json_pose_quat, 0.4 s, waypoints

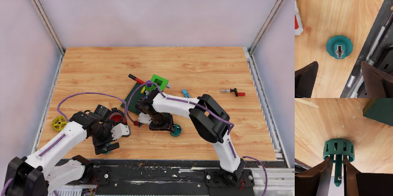R 215 -69 38, -2 -26 -97, 100 -9 0, 19. L 129 230 68, 5 -25 -97, -97 -25 1, 73. Camera -172 22 954, 52 2 -86, 1 -100 -2
{"right": {"position": [0.215, -0.069, 0.038], "rotation": [0.088, 0.733, 0.668, -0.097], "gripper": 0.019}, "left": {"position": [0.129, 0.230, 0.068], "rotation": [0.085, 0.783, -0.608, 0.100], "gripper": 0.073}}

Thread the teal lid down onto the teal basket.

{"right": {"position": [0.177, -0.106, 0.109], "rotation": [0.086, 0.733, 0.667, -0.104]}, "left": {"position": [0.130, 0.229, 0.064], "rotation": [0.083, 0.782, -0.609, 0.103], "gripper": 0.074}}
